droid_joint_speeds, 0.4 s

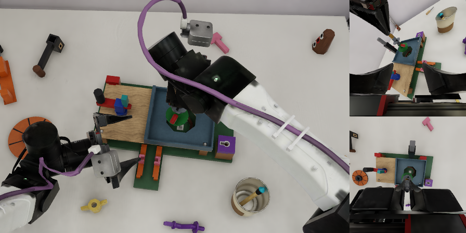R joints 45 109 111 -59 28 41, 366 -25 214, 66 1 -75, -6 -100 -7, 12. L joints -19 76 24 40 51 43, 288 82 145, 32 -94 -13, -82 -21 -53, 91. Camera -12 22 863, 44 -4 -90, -1 -100 4

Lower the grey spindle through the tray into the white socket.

[-0.01, -0.02, -0.29, 0.26, -0.01, -0.01, 1.00, 0.00, -0.01, 0.00, 0.00, 0.00, 0.01, 0.01]
